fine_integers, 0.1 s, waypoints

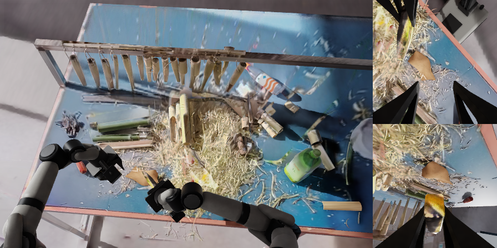R 378 130 147, 54 31 -78, -64 76 -14, 22. L 413 268 210, -16 -39 -91, -70 69 -18, 49. Camera 42 20 1220, 49 0 -87, 1 -100 0
37772,12989,14664,-9023,23019,1222,2178,41269,26847,21039,10302,-26137,4530,4891

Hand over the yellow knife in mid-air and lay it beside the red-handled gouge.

36552,15040,15295,-10035,22229,1503,55,40576,24961,22413,10388,-25527,4832,4981
